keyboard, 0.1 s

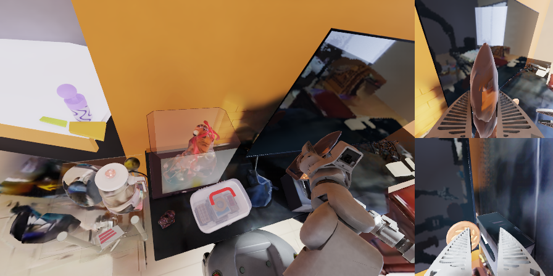R 824 739 295, -36 41 84, 4 90 -43, 60. L 461 406 334, 50 38 78, 84 -1 -54, 53. Camera 888, 15 77 62, 98 -19 0

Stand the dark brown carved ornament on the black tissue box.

L> d12 f7 s4 x11
